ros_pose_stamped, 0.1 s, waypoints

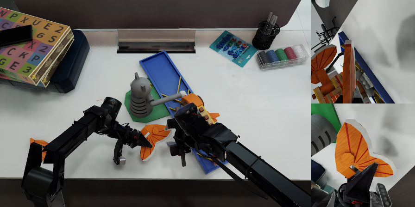R 294 -22 170, 33 46 -82, -90 -11 -42, 36. L 297 43 79, -24 -82 -52, 47 37 -80, 4. Camera 5 1 938, 47 2 -88, 0 -100 -2
right_pose: {position: {x: 0.2943, y: -0.0216, z: 0.1703}, orientation: {x: -0.744, y: 0.599, z: 0.016, w: 0.297}}
right_gripper: {position: 0.0359}
left_pose: {position: {x: 0.2972, y: 0.0431, z: 0.0789}, orientation: {x: 0.272, y: 0.827, z: -0.492, w: 0.018}}
left_gripper: {position: 0.0044}

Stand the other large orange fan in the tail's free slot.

right_pose: {position: {x: 0.2925, y: -0.0199, z: 0.1766}, orientation: {x: -0.872, y: 0.374, z: -0.057, w: 0.311}}
right_gripper: {position: 0.0360}
left_pose: {position: {x: 0.3004, y: 0.0511, z: 0.0820}, orientation: {x: 0.384, y: 0.792, z: -0.469, w: 0.076}}
left_gripper: {position: 0.0000}
